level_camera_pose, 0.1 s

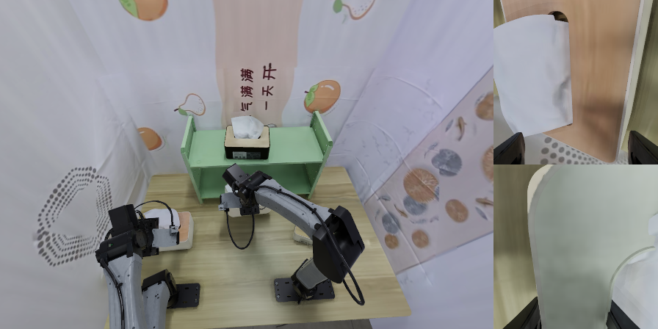R -1 693 392, -3 94 34, -11 -34 93, 40. L -325 693 275, -10 87 48, 8 49 -87, 68. Camera 834, -1 76 65, 100 1 0
R500673348497594534489466593040 L419673319490587548508549413068

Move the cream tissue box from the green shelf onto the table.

R500669339493591541493458591000 L419673319490587549507549413069
